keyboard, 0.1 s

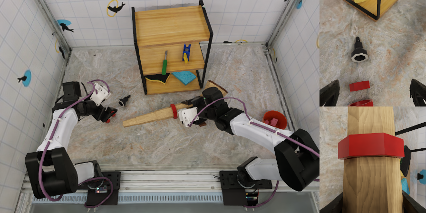R 77 828 455, -63 61 48, -17 -71 69, 54. L -250 815 470, 49 71 49, 71 -1 -70, 81. Camera 951, -3 87 49, 100 4 0

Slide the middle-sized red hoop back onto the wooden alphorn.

R> x13 L> a10 f9 s4 q2
